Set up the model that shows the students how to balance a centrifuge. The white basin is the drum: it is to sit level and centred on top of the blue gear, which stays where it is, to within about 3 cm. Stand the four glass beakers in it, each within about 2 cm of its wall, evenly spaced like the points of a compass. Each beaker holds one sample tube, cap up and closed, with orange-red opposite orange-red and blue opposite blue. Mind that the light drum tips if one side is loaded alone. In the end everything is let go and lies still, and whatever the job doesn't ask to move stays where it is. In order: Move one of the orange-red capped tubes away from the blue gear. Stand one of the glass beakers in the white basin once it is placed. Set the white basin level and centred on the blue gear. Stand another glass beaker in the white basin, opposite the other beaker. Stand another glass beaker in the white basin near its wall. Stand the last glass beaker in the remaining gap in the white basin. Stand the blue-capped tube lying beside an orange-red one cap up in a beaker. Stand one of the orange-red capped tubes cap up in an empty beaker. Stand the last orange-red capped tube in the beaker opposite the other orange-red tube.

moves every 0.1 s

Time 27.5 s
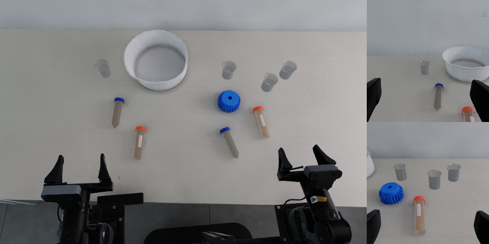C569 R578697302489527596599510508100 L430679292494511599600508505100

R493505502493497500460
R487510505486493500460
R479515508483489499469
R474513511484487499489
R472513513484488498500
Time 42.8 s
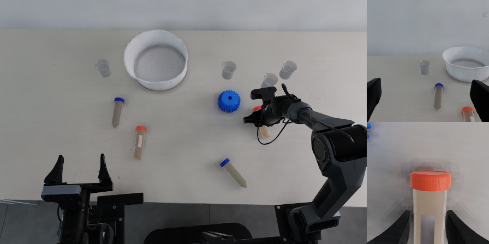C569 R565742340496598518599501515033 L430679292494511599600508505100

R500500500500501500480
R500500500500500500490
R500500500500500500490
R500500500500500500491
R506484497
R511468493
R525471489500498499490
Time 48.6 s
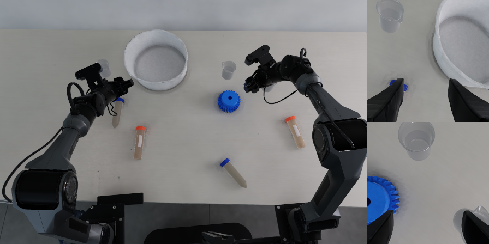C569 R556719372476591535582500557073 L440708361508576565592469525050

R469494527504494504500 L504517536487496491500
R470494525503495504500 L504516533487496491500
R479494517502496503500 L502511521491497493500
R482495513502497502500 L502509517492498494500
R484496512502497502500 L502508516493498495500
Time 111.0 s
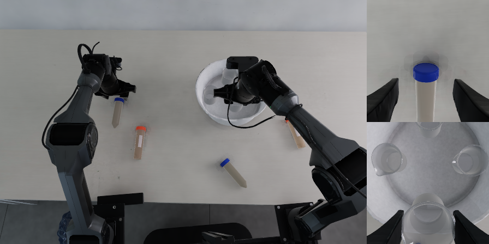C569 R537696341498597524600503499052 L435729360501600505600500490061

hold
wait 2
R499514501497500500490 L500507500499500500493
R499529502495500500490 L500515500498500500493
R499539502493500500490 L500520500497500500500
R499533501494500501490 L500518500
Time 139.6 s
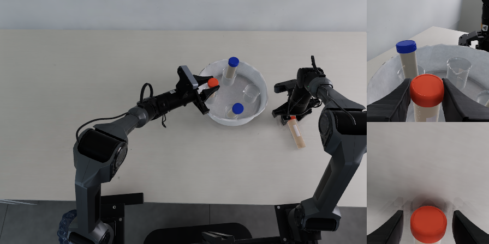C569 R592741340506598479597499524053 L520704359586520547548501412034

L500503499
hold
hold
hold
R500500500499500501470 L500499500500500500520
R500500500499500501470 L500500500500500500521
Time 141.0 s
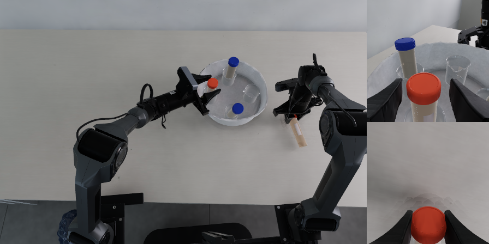C569 R592738340506598479597499524034 L520704359586520547548500412053

R497460503508499498490 L496491496
R496456503513498496490 L495488496
R497463502512498496490 L495489497
R496467502515497495490 L495489497
R494469503519497493490 L494489496
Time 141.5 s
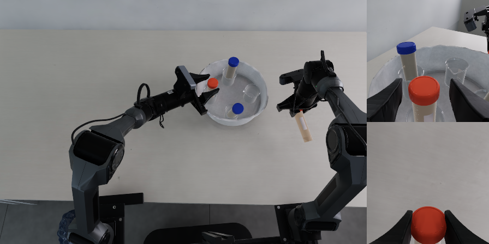C569 R592723341512599493596490525034 L518701358586520547548500412053

R493467505523496493490 L493488495
R492465507525496493490 L493487494
R493465508526496495490 L493487494
R492465508527496496490 L493487494499500501500
R491465508527495498490 L492488493499499502500
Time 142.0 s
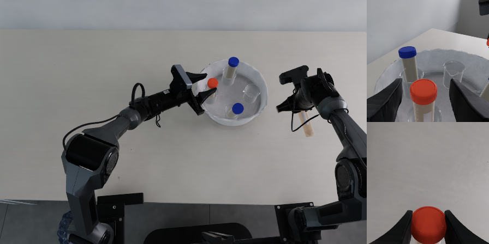C569 R589710343521595525593473524034 L516697356586520547548500412053

R490464509527495499490 L492489493498498503500
R488464509527494500490 L491491493498497503500
R486464509527493501490 L490492493497497503500
R484465510526493503490 L491493493497497503500
R482465510526492505490 L491494493497496504500
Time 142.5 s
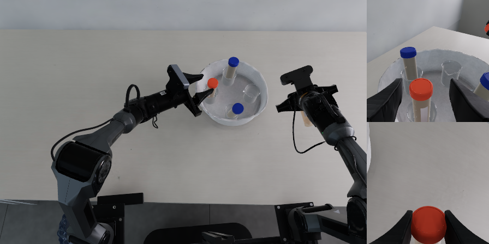C569 R586698346519580557591465519034 L513693353584524548550499413053

R479465511526491506490 L491494493498496504500
R477465511526490507490 L491494493498496504500
R474466511524488509490 L491494494498496504500
R471466511523487510490 L491495493498496503500
R468467511522486511490 L492495493498496503500
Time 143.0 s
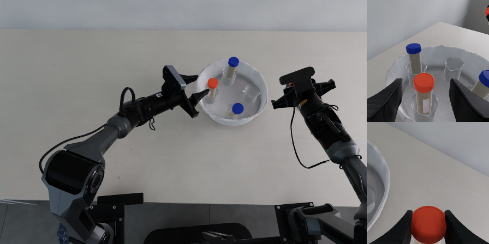C569 R577686351503560580592467521034 L509691351580528552555499416053

R468468511521485512490 L493495492498496503500
R467471511519484513490 L493494492498496503500
R467473511517483514490 L494493491498496504500
R467479510513482516490 L494494491498496504500
R467488508508480516490 L495494491498496503500
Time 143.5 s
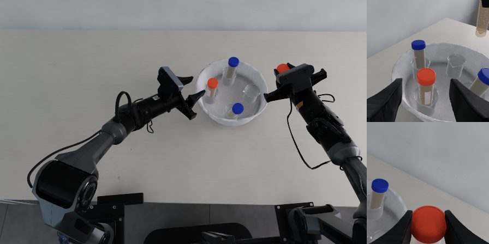C569 R565677357478537590592476532034 L505689349576532556560499420053

R474495504505485512490 L497496493499498503500
R478499503502486512490 L497497493499498502500
R481501503501487511490 L497496493499498502500
R482503503501487512490 L497496493499498502500
R486499501501491508490 L498497495
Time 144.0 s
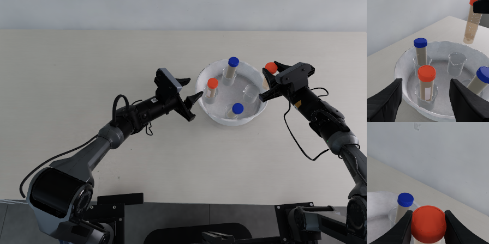C569 R558679359458531585588489547034 L504687347574534558562499422053

R489497501501492507490 L498497496500498502500
R490498501501493507490 L499498495
R490500501500492507490 L498497495500498502500
R490501501500492507490 L498497496
R490500501500493508490 L498496496499498502500
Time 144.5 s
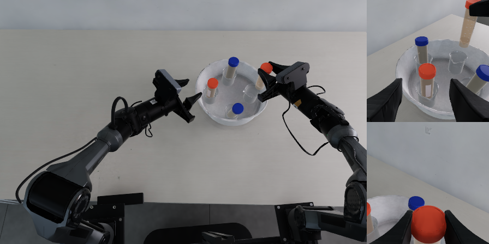C569 R555681360449528581584497554034 L503687346572535559563500423053

R491499500500493507490 L498496496
R493497500501495505490 L499497497
R495495500501497503490 L500498497
R497494499502498502490 L500499498
R497494499 L501499498
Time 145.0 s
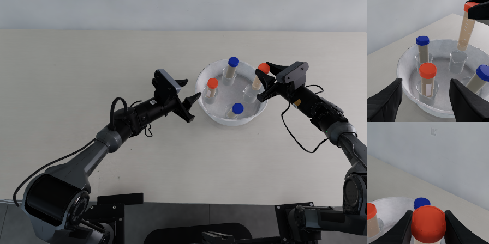C569 R554682360445527579582501557034 L502686346572536560564499423053

R497495499 L501499498
R497495499 L501499498
R498496499
R499497500
R500498500
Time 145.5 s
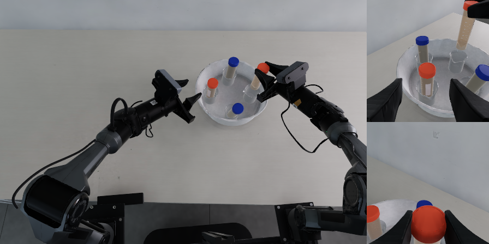C569 R553681360443525578581501558034 L502686345571537560564500423053

hold
hold
R500514501
R500529502500501499490
R500539501
R500532500
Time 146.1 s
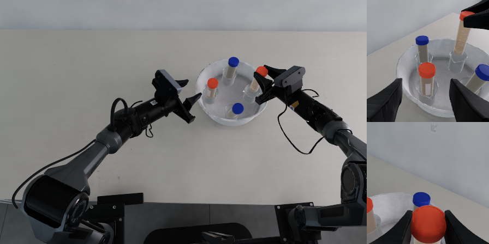C569 R554689361445525579582501557034 L502686345571537560564500423053

R498527498
R497523498
R497522497
R497520497
R497517497
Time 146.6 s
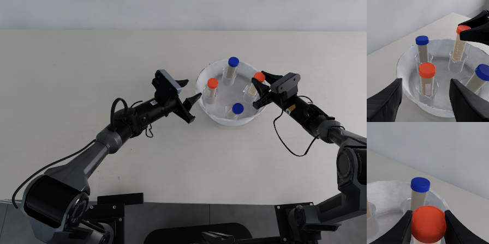C569 R554697361445525580582501557034 L502686345571537560564500423053

R497514496
R497513496
R496512496
R496512496
R496512496
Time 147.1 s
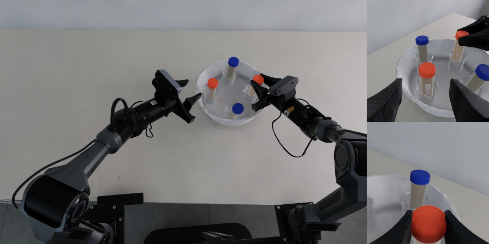C569 R554701361445525580582501557034 L502686345571537560564500423053

R497509496
R497507496
R497505496
R496504496
R496504496
R496504496
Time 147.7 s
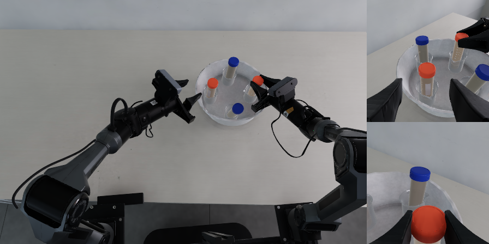C569 R554702361445525580582501557034 L502686345571537560564500423053

R497503496
R498502497
R499501498
hold
hold
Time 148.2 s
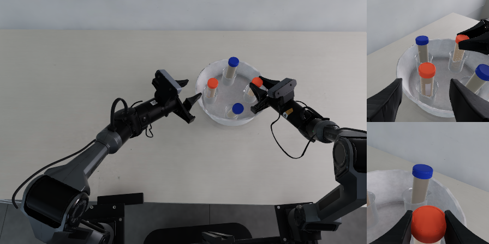C569 R554703360445526579582501557034 L502686345571537560564500423053

R499500500500499499520
R499500500500499499520
R500500500500500500513
hold
hold
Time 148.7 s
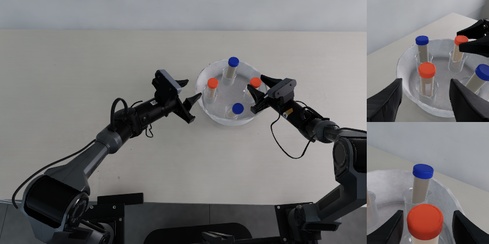C569 R554703360444526579582501557053 L502686345571537560564500423053

hold
R507483490498500499500
R514466480497500499500
R521462468492505496500
R525467461487510494500
R522480467487513494500
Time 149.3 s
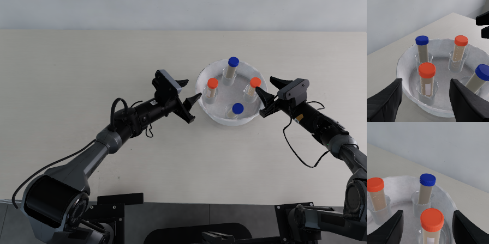C569 R558690350448533579584502555053 L502686345571537560564500423053

R519489477491513496500
R515495484494511497500
R512496488496508498500
R509496490497506498500
R508496492498506498500
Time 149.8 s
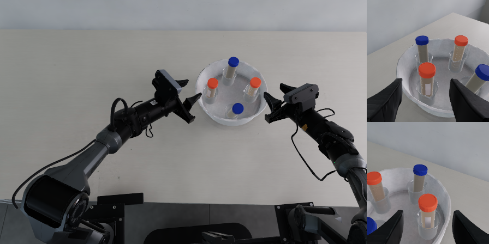C569 R562686343458540581589502545053 L502686345571537560564500423053

R508496493499506498500
R508496493499506498500
R508496493499506499500
R507497495499505499500
R506499497499504499500
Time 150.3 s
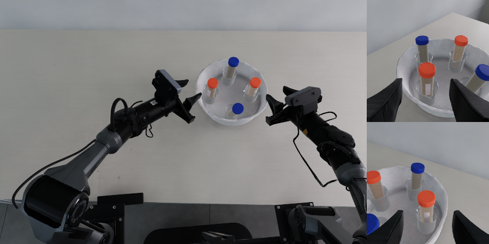C569 R563685341462542582591502541053 L502686345571537560564500423053

R505500499
R505500500
R505499500
R505499500
R504499500
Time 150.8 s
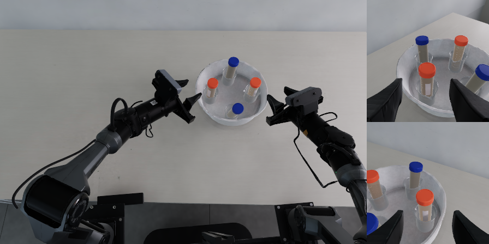C569 R564685340463542583592501540053 L502686345571537560564500423053

R503500500
hold
hold
hold
hold
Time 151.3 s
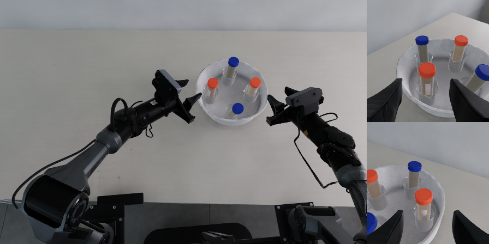C569 R564685340464542583592501539053 L502686345571537560564500423053

hold
hold
hold
hold
hold
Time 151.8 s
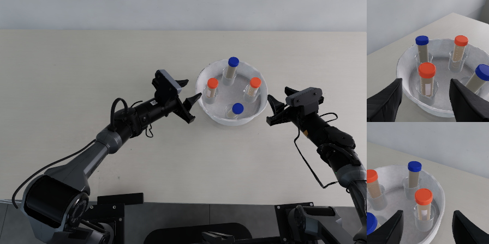C569 R564685340464542583592501539053 L502686345571537560564500423053

hold
hold
hold
hold
hold
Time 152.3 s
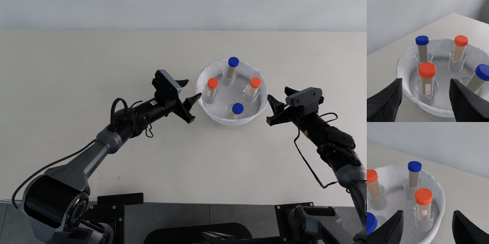C569 R564685340464542583592501539053 L502686345571537560564500423053

done
